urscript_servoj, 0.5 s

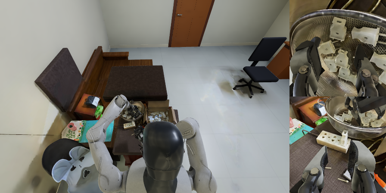R joints 46 -100 -40 -125 91 37 -72, 377 131 132, 82 55 -16, 56 -83 5, 31. L joints -8 -57 -5 -60 135 -52 61, 569 146 78, 13 -47 -87, -51 72 -47, 47. Camera -107 54 1078, 66 1 -75, -1 -100 -2
servoj([0.8038, -1.7368, -0.6986, -2.1803, 1.5851, 0.6522, -1.2538]) # right
rq_move(190) # right
servoj([-0.1471, -0.9870, -0.0791, -1.0503, 2.3537, -0.9139, 1.0612]) # left
rq_move(155) # left

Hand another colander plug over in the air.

servoj([0.8036, -1.7379, -0.7002, -2.1821, 1.5840, 0.6514, -1.2563]) # right
rq_move(189) # right
servoj([-0.1391, -1.0094, -0.0693, -1.0337, 2.3597, -0.9015, 1.0526]) # left
rq_move(170) # left
